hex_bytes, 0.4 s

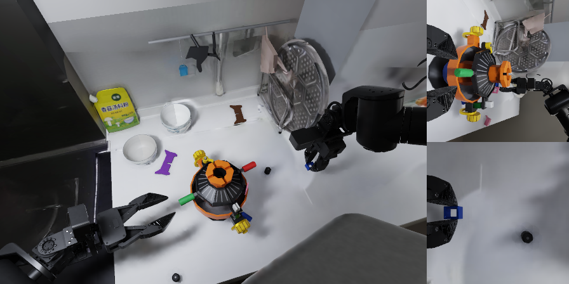R 327 701 383, 0 100 -1, -31 1 95, 21. L -117 599 206, 84 25 48, 50 0 -87, 43. Camera 766, 0 83 56, 100 0 0

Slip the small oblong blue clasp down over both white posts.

8237F18088097FF741FFF8008008008008008008A5
